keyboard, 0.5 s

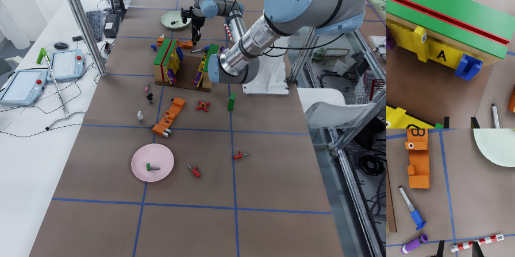R 36 772 1538, 26 96 -5, 20 0 98, 40. L 2 865 1255, -17 99 -2, -20 -2 98, 31. Camera 1026, 0 82 58, 100 0 0

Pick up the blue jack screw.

R> w1 x1 L> d4 f13 w26 q1 l1
